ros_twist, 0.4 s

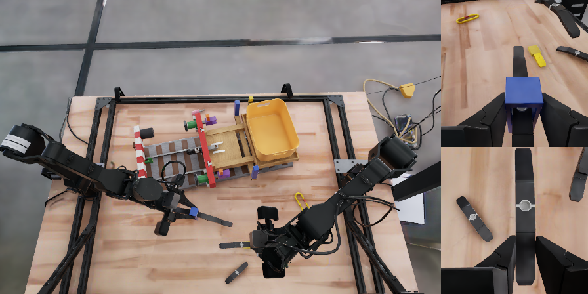R -205 -97 114, -1 55 -84, 100 3 1, 15. L -108 88 109, -22 -84 -50, -97 25 -1, 25. Camera -315 -10 1017, 43 1 -90, -1 -100 -1

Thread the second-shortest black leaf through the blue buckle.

right_twist: {linear: {x: 0.131, y: 0.111, z: 0.006}, angular: {x: 0.07, y: 0.00, z: -0.56}}
right_gripper: {position: 0.000}
left_twist: {linear: {x: 0.000, y: 0.000, z: 0.000}, angular: {x: 0.00, y: 0.00, z: 0.00}}
left_gripper: {position: 0.000}
